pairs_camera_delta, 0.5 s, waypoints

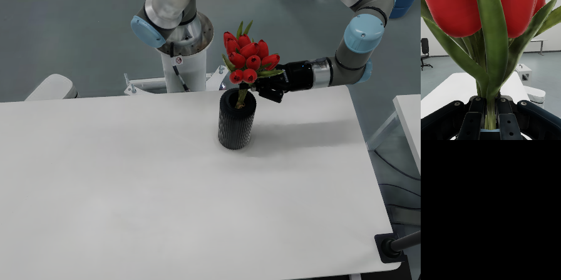R 85 -142 884, -99 14 -7, -16 -86 49, 11. Camera 985, 2 -45 -89

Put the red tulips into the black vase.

position x=-3 y=+8 z=+17 rotation rx=+0.0 ry=-0.2 rz=+0.1 grip=-10
